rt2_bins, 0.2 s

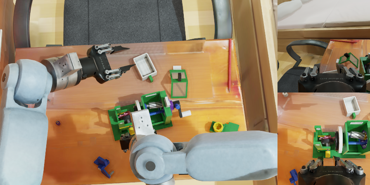R 323 2 63, 37 14 -92, 20 -98 -6, 26. L 505 1 157, 38 -74 -55, -92 -30 -23, 43. Camera 102 -2 1099, 31 -2 -95, -5 -100 0

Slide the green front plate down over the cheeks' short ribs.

0 125 113 138 127 129 140 93 128 128 128 128 128 128 148
